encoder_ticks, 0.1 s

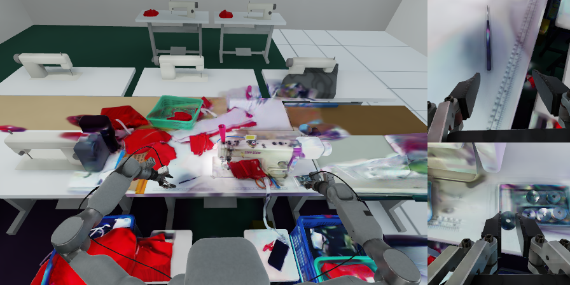R joints 25 11 -71 74 83 -31 -15, 621 -537 59, 66 10 -75, 15 -99 0, 19. L joints -21 -36 58 -70 -45 23 60, 614 225 76, 23 -57 -79, -93 -37 0, 60. Camera -61 33 1108, 69 -3 -72, -2 -100 2
2333,2177,1245,2894,2990,1690,1879,19,1807,1638,2711,1255,1531,2310,2735,60

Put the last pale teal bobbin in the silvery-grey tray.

2335,2179,1245,2870,2981,1692,1859,13,1807,1638,2711,1255,1531,2310,2735,60
